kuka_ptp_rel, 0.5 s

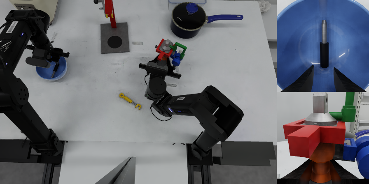R joints 46 101 34 75 63 -8, 368 -144 112, 96 -28 0, -28 -96 1, 26. L joints 4 112 96 -76 -4 -166, 361 332 61, -7 7 -99, 19 98 6, 27. Camera -10 -33 769, 31 -1 -95, 1 -100 1

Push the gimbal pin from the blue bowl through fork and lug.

R: PTP_REL {A1 -0.04, A2 -0.07, A3 0.00, A4 -0.18, A5 0.04, A6 0.07}
R: GRIP(0.0)
L: PTP_REL {A1 -0.11, A2 0.01, A3 -0.02, A4 0.03, A5 -0.19, A6 -0.15}
L: GRIP(26.3)
